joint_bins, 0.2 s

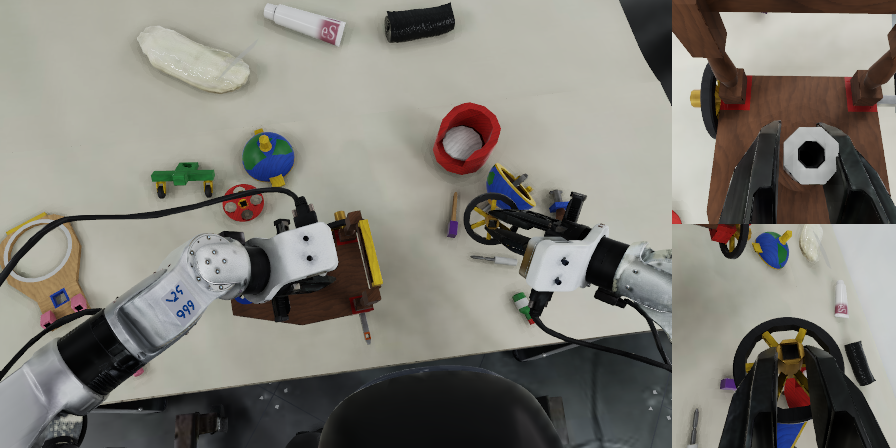R joints 4 -81 -10 -25 28 -6 35, 279 -160 169, 62 66 -42, 71 -24 66, 14. L joints -78 76 -58 -24 -58 37 -36, 259 38 132, 14 -70 -70, -99 -9 -11, 20. Camera 94 49 686, 37 -5 -93, -13 -99 0

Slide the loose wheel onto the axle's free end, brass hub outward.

121 122 136 122 113 119 132 0 138 121 131 129 107 138 164 0
